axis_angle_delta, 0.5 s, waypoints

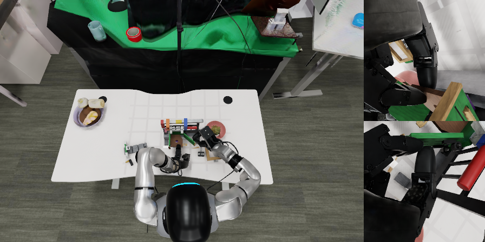R 326 -71 137, 5 91 -42, 94 -19 -30, 0, tips -7 85 123, 3 94 122, -44 50 62. L 309 9 107, 97 -26 2, -2 2 100, 5, tips -13 -82 122, -11 -96 122, -52 -47 58. Camera 1 3 1077, 42 -2 -91, -8 -100 -2

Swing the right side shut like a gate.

right position: -1.2 1.1 -0.2; rotation: 0.45 0.89 0.09 0.7; thumb: 0.0 0.0 0.0; index: 0.0 0.0 0.0
left position: 0.0 0.0 0.0; rotation: 0.12 -0.23 0.97 0.1; gripper: 0.0; thumb: 0.0 0.0 0.0; index: 0.0 0.0 0.0
